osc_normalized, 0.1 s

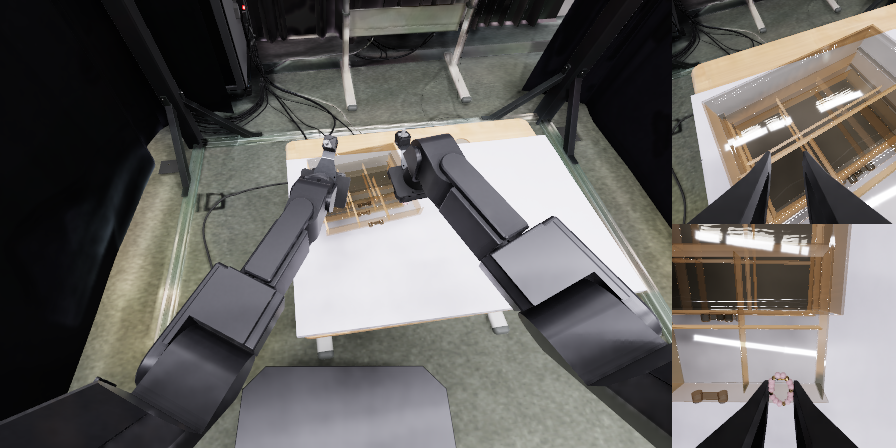R 603 -130 147, 18 5 -98, 25 -97 -1, 18. L 654 32 139, 73 -20 -65, -26 -96 0, 25. Base. Camera 218 24 689, 50 0 -86, 0 -100 0

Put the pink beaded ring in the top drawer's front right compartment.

[-0.001, 0.004, -0.002, 0.000, 0.000, 0.000, 0.73, 0.000, 0.000, 0.000, 0.000, 0.000, 0.000, 0.50, 0.000, 0.000, 0.000]
